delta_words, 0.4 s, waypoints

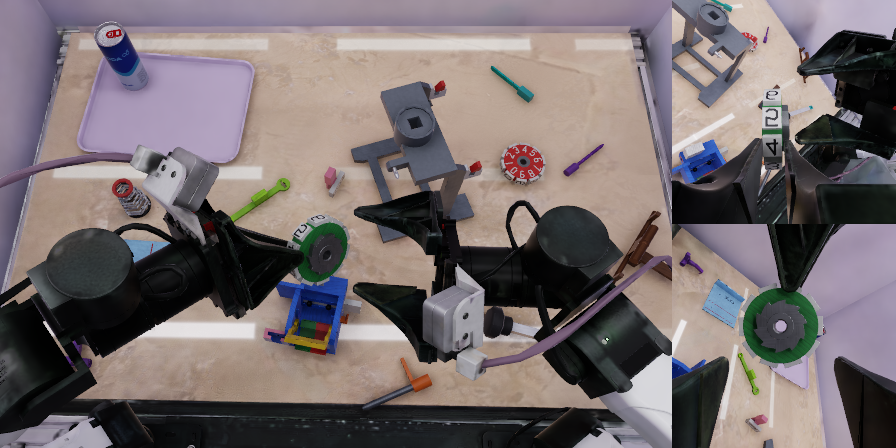R 19 562 190, -100 5 6, 0 -74 68, 85. L -63 540 189, 76 26 60, 64 -51 -58, 16. Camera 907, -2 93 37, 100 2 0

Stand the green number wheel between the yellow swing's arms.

R right 71 down 18 away 13 tipnear 15 cw 23 tipleft 3 open 1 L left 1 down 59 away 5 tipnear 16 ccw 6 tipleft 19 close 16
